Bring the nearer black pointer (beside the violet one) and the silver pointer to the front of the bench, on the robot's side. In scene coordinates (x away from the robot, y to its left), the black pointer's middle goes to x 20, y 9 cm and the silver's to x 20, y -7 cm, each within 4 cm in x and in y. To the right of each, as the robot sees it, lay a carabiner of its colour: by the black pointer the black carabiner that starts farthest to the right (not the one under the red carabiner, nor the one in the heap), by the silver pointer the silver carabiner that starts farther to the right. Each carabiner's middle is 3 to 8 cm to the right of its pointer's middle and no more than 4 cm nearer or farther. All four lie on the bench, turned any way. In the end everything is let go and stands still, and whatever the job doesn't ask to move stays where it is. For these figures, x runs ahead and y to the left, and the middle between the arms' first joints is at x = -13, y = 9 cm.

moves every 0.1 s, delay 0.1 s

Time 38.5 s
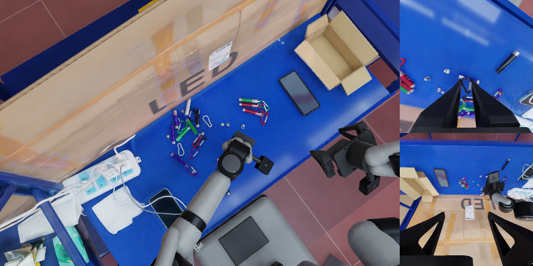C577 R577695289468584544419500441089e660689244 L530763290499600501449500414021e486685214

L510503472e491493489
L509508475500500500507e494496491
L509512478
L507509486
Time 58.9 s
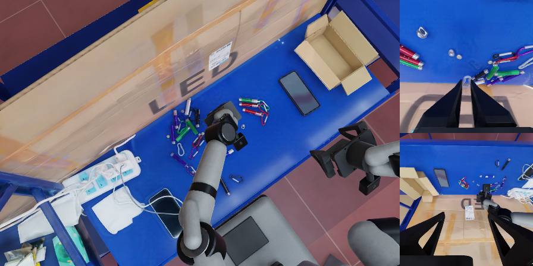C577 R577695289468584544419500441089e660689244 L513762323479593530421501439016e502679230

L495503497
L498502498
L498502498
L498502499
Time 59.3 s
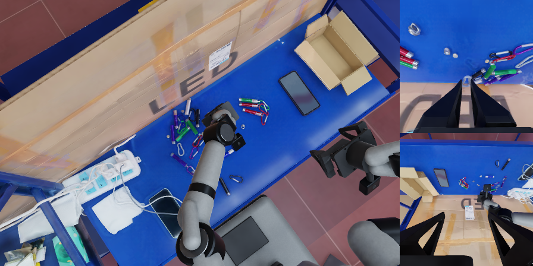C577 R577695289468584544419500441089e660689244 L512763323477593529421500438016e502679229

L498501499
hold
hold
hold
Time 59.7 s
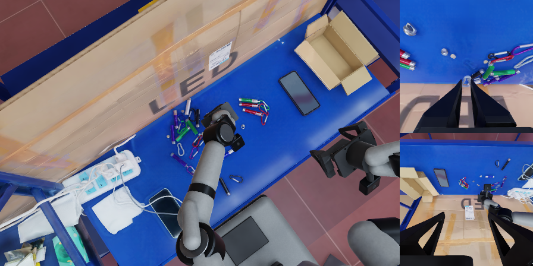C577 R577695289468584544419500441089e660689244 L511763322476593529422499438016e502679229

hold
L510498496501499500500
L520497491501498500500
L530496486500498499500
L529496484500496500500
L528498483499496500500
